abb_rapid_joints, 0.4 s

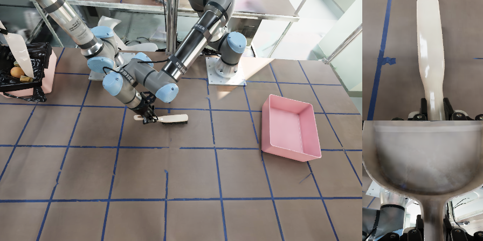R joints 6 -71 80 -55 -110 -20, 84 -783 280, -41 62 -67, -84 -55 0, 27. L joints -132 -127 -81 -81 107 -139, 418 -79 63, -5 42 -91, 100 10 -1, 23. Camera 860 -6 820, -50 8 -86, 2 100 8
T_ROB_R: MoveAbsJ [6.0,-71.1,79.7,-54.8,-109.6,-20.3], vmax, fine, tool0;
T_ROB_R: g_MoveTo 27.5;
T_ROB_L: MoveAbsJ [-132.3,-127.3,-80.9,-80.9,106.7,-139.4], vmax, fine, tool0;
T_ROB_L: g_MoveTo 22.8;

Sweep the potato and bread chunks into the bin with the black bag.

T_ROB_R: MoveAbsJ [4.2,-77.6,84.5,-59.2,-108.9,-23.4], vmax, fine, tool0;
T_ROB_R: g_MoveTo 0.0;
T_ROB_L: g_MoveTo 36.9;
